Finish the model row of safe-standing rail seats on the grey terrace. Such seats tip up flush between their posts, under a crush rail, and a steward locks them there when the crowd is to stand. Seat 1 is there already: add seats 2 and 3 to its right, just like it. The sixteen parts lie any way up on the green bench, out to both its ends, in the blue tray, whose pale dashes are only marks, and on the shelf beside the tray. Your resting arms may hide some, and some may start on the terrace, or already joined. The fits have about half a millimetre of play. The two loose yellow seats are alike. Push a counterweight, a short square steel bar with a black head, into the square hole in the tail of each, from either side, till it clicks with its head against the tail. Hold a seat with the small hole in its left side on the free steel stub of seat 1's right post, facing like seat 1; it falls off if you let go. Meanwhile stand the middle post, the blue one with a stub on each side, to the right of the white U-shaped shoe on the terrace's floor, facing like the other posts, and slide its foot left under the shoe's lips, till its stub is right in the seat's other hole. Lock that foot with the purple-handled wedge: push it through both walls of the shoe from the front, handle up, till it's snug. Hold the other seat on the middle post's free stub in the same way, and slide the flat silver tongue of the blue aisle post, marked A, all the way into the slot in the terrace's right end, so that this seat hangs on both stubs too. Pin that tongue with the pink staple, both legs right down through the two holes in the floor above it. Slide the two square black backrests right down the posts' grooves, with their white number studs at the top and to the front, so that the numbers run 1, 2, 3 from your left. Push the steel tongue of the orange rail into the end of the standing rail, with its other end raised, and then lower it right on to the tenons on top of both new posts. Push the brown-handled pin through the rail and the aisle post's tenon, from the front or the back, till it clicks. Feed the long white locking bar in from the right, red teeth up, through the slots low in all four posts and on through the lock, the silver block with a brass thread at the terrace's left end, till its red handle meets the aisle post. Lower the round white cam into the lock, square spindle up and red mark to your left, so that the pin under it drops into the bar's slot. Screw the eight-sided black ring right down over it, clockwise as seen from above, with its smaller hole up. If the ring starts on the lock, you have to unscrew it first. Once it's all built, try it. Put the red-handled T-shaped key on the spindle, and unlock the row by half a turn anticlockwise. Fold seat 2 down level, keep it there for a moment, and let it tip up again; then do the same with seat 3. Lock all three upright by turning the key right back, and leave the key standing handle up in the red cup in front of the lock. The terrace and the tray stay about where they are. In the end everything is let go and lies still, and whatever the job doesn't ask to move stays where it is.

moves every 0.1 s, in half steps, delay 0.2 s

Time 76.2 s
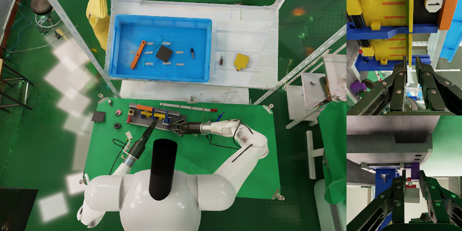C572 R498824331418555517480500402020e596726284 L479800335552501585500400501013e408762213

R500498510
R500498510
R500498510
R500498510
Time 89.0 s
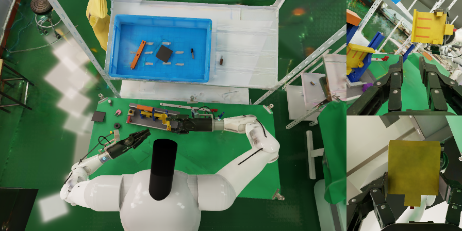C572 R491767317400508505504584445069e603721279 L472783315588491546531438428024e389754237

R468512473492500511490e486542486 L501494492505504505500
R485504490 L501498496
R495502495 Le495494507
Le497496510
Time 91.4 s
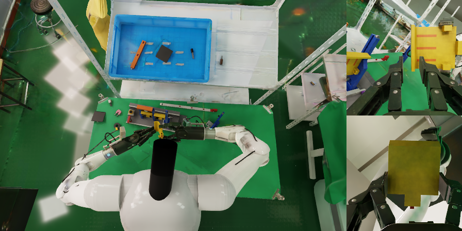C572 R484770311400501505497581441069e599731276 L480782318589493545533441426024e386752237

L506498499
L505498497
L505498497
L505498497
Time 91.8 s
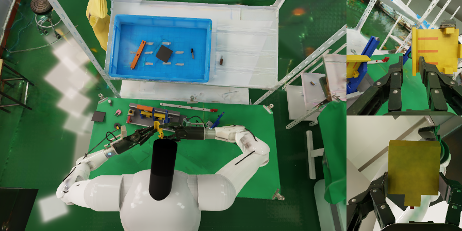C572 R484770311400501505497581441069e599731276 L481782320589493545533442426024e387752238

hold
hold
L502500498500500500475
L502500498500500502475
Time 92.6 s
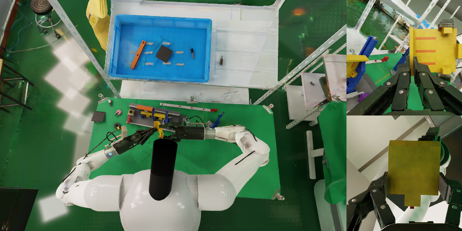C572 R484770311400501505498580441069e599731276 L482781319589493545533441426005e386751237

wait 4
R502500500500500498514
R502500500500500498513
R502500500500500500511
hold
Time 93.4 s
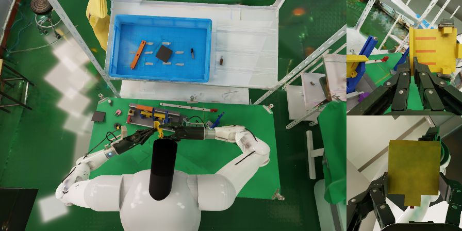C572 R484770311400501505498581441078e599731276 L481782319589494545534441426005e386751237

hold
hold
hold
R508500501
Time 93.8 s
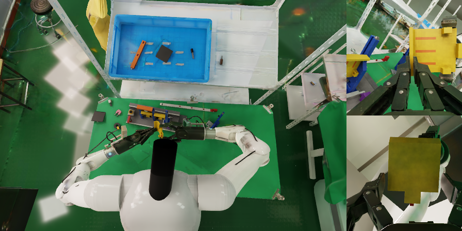C572 R484770311400501505498581441081e599731276 L482782319589494545533441426005e386751237

R516500500
R524500500
R527502498
R525502498
R514502498
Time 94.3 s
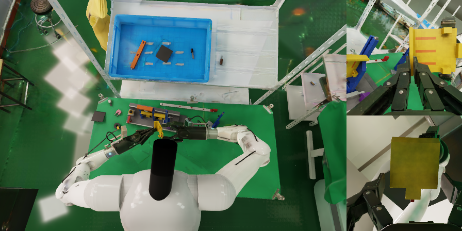C572 R488770311400501505498581441081e599731276 L482782319589494545533441426005e386751237

R510502498
R512502498
R514502498
R516502498
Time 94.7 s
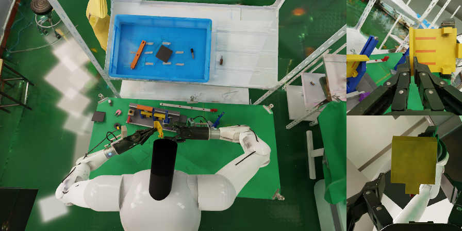C572 R491770311400501505497581441081e600731276 L482781319589494545533441426005e386751237

R516500498
R509500497
R504502499
hold
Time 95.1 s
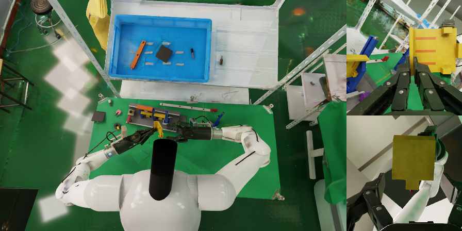C572 R493770311400501505498581441081e600731276 L482781319589494545533441426005e386751237

hold
hold
hold
R506500527501506496460
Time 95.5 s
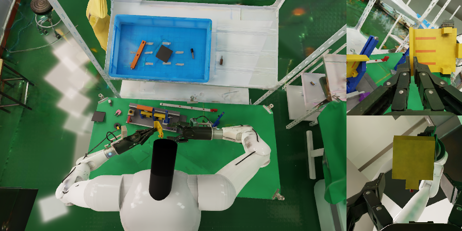C572 R494770311400501505498581441081e600730276 L482781319589494545533441426005e386751237

R511502558500514490460
R518496553519502481467
R520494531539486471486
R520488515547478469500
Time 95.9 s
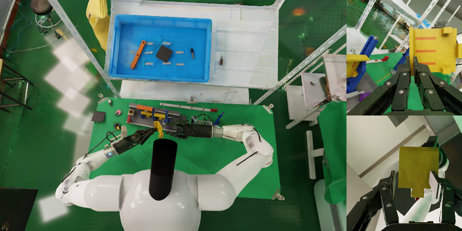C572 R495770317401506509500582442046e602727276 L482781319589494545533441426005e386751237

R523484508545476470500
R524480500547474471500
R525476498551474473500
R528478502553476474500
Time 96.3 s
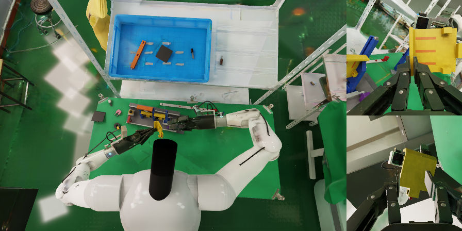C572 R499768320403525498525593472038e604713281 L482781319589494545533441426005e386751237

R531480509555478474500
R532480517556478474500
R533482523555476474500
R532482529554474476500
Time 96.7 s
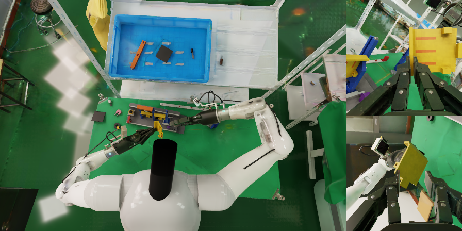C572 R505763320412547495545587519038e607698280 L482781319589494545533441426005e386751237

R530482531554474476500
R531484533551472473500
R531482537551470471500
R529484535547468471500
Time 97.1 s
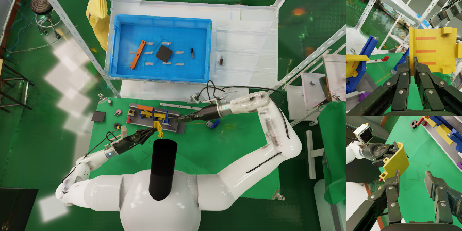C572 R511760326423563500551563558038e607689279 L482781319589494545533441426005e386751237

R529484533543468470500
R531486535539468467500
R533484535536468465500
R535484538534468463500
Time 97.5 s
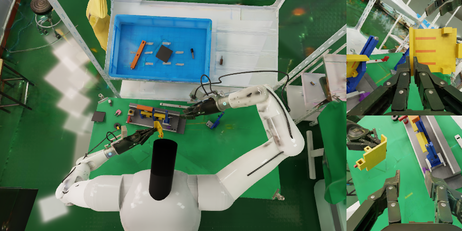C572 R517757332435576505546534582038e605681281 L482781319589494545533441426005e386751237

R534482540532468464500
R536482544528470464500
R537480548526472461500
R535478552524472459500
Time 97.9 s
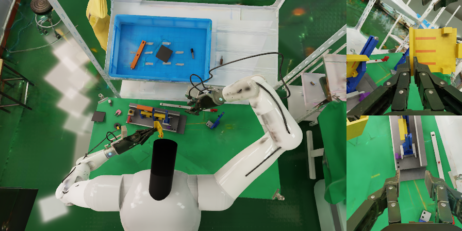C572 R525754341457590513527499596038e596669286 L482781319589494545533441426005e386751237

R534476556524470461500
R527472563524468461500e431440514
R524470570524468461500e428440511
R505470586526462461500
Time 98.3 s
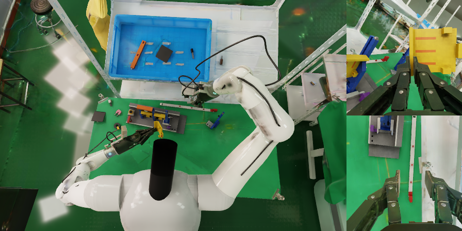C572 R531750351477595521506480598038e585660291 L482781319589494545533441426005e386751237

R496474594524458463500
R476480604523450467500
R465488610523446469500
R476496567515470484500
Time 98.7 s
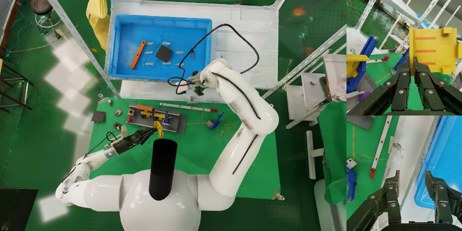C572 R532744371496593536464466587038e570653295 L482781319589494545533441426005e386751237

R491498519505494497500
hold
hold
hold
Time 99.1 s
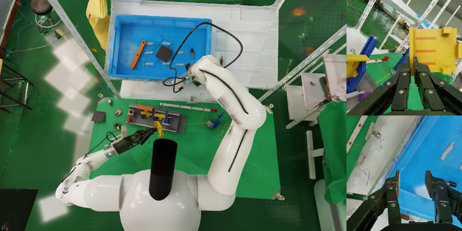C572 R528744380498591541450464579038e563655300 L482781319589494545533441426005e386751237

R485500548510476489500
R467500596519452481500
R466506616524446477500
R478508618524446475500
R499508615525446471500
R513508613527448470500
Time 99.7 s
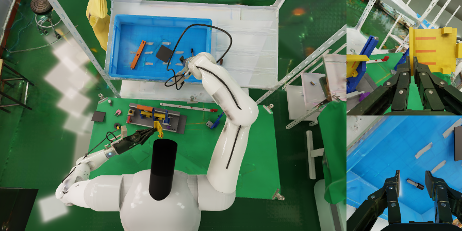C572 R523744402495585553419465547038e561661304 L482781319589494545533441426005e386751237

R533506602527452466500
R549504592526454461500
R541504563520460463500
R529508537515468466500
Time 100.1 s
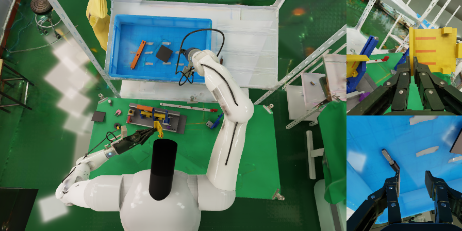C572 R527745420493576565402482511038e561669307 L482781319589494545533441426005e386751237

R513506520510476473500
R512506512507484481500
R505500507503492490500e508514503
R504502503e504514503
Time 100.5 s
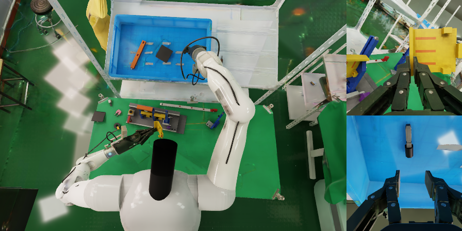C572 R532746428494570571401506487038e564673308 L482781319589494545533441426005e386751237

hold
hold
hold
hold
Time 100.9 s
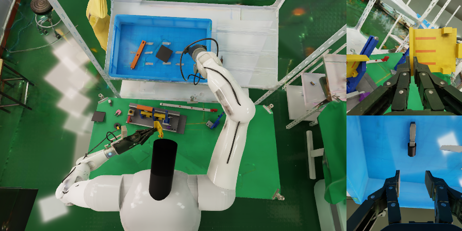C572 R532746429495570571401507486038e564675309 L482781319589494545533441426005e386751237

R503518507494500501500
R502534514490500502500
R495526507491502503500
R491522507
R494524511498500502500
R497528510
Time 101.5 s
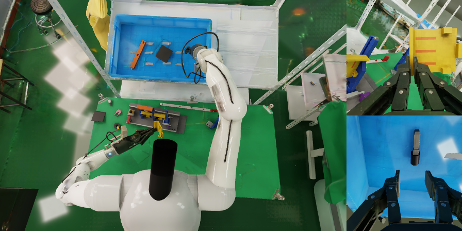C572 R533751431495573568401506486038e557678311 L482781319589494545533441426005e386751237

R493514505
R493510503
R495512505
R497516506
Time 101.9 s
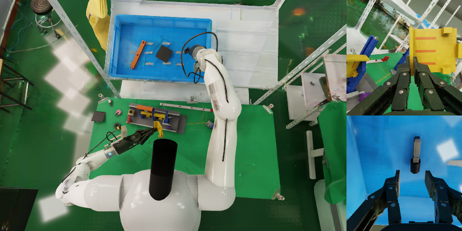C572 R533755432495574567401505486038e554681312 L482781319589494545533441426005e386751237

R495514505
R495512505
R495512505
R496510501
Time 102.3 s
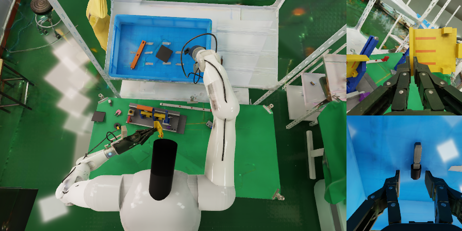C572 R534758434495574567401506486038e553683312 L482781319589494545533441426005e386751237

R496510497
R497510495
R497510495
R497510495
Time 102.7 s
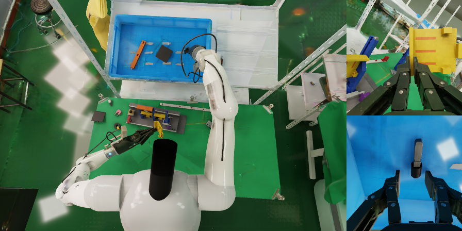C572 R533757434495574568401506486038e552683313 L482781319589494545533441426005e386751237

R497510495
R497512495
R497512495
R497510495498500500462
R497510495498500500462
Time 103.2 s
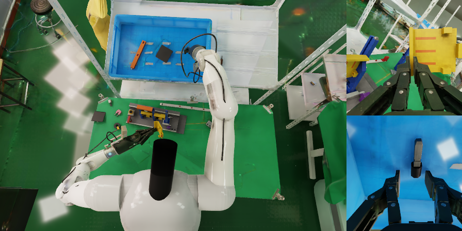C572 R533757435495573568401506486038e552683313 L482781319589494545533441426005e386751237

R493512493496500501474
R491512493496500501487
R491512493496498501487
R491512493496498499487
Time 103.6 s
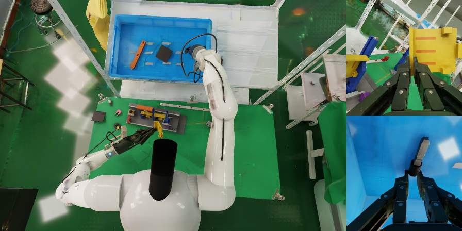C572 R534757435495573568401506487013e552683313 L482781319589494545533441426005e386751237

R493512493
R493512493
R494512485
R493512477
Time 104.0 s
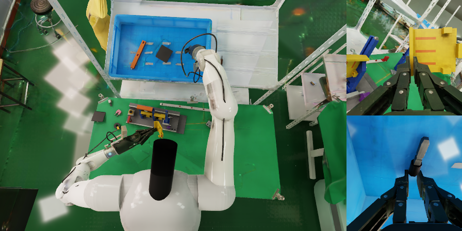C572 R534757435495573568401506487013e553683313 L482781319589494545533441426005e386751237

R498510471
R504508472
R505482479
R504454484
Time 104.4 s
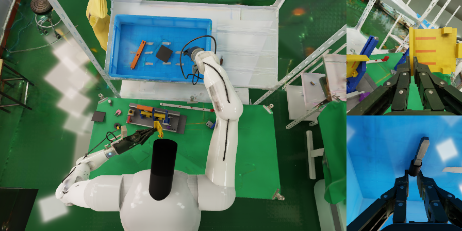C572 R532758431494574567401505486013e557681312 L482781319589494545533441426005e386751237

R501432492
R497426493
R496456497
R498480502
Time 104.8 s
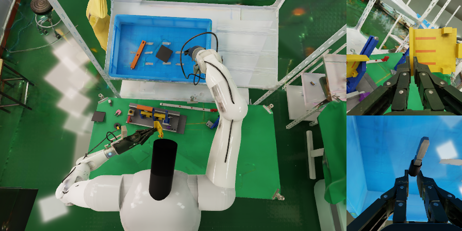C572 R533750427495575566401506486013e559677310 L482781319589494545533441426005e386751237

R500494502
R500494502
R501494504
R499494504
R500494502
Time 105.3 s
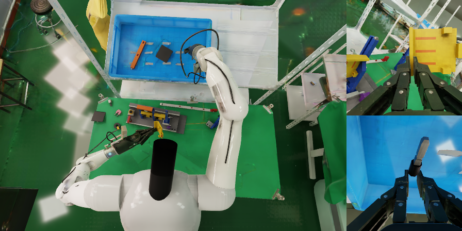C572 R532747427495575566401506486013e558675310 L482781319589494545533441426005e386751237

R498496502
R498496502
hold
hold
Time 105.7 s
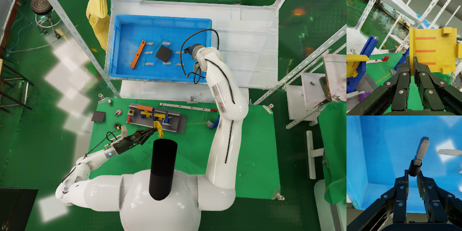C572 R532747427495575566401506486013e559674309 L482781319589494545533441426005e386751237

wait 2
R498508484498498500490
R495516467494494497490
R500522460493492495490
R500522460492494497490
R498522459492494497490
R498522459493494495490
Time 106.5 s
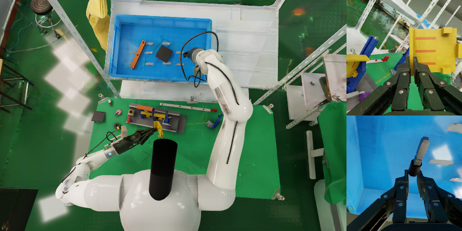C572 R530749421493577563402506481013e562674309 L482781319589494545533441426005e386751237

R500514476494496497490
R503514482496496497490
R501518480496496499490
R499520478494496497490
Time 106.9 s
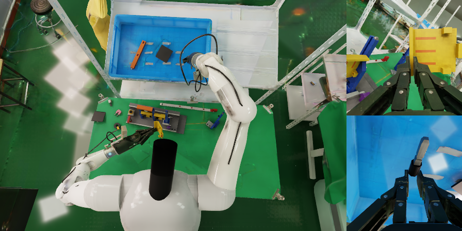C572 R529753414492580560403507477013e565673308 L482781319589494545533441426005e386751237

R502514486
R499516494
R502518498
R504522499
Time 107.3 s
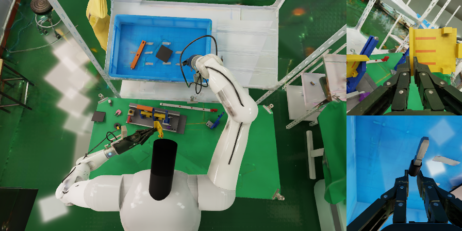C572 R529755412492581558403508475013e566674307 L482781319589494545533441426005e386751237

R506518501
R506520501
R504518501
R504514499
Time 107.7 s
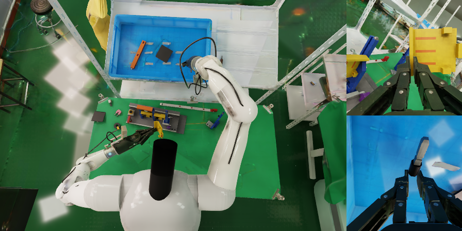C572 R529758412492581558403508475013e566675308 L482781319589494545533441426005e386751237

R504506499
R504504499
R504504499
R504504499
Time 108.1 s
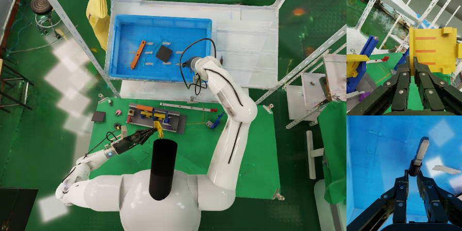C572 R529759412492581558403508475013e567676308 L482781319589494545533441426005e386751237

R504504499
R504504499
R502502498
hold
R502504500
R502508502
R500512502
R500510502
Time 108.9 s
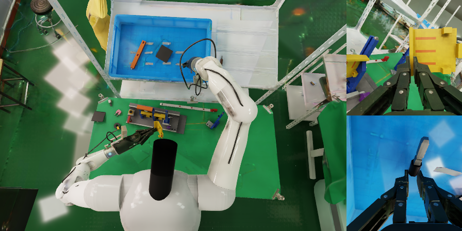C572 R530761412492581557403508475013e567676308 L482781319589494545533441426005e386751237

R500508502
R500508502
R500508500
R500500500
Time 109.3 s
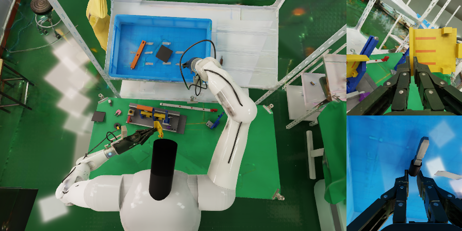C572 R530762413492581558403508475013e567677308 L482781319589494545533441426005e386751237

hold
hold
hold
hold
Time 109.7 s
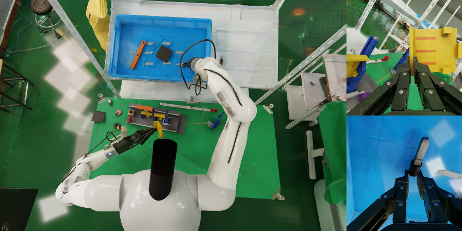C572 R530762413492581558403508475013e567677308 L482781319589494545533441426005e386751237

R498500500500500500521
R498500500500500500521
R500500500500500500518
R500500500502500500505
